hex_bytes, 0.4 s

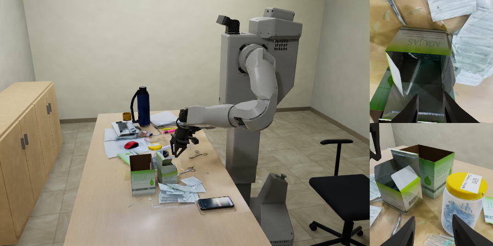R -50 748 1761, -62 17 -77, -78 0 63, 42. L -49 731 1534, -28 96 -9, 41 4 -91, 27. Camera 904, 0 34 94, 100 0 0

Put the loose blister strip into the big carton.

800800800800800800884BDE9179CA6AB5B85B600E
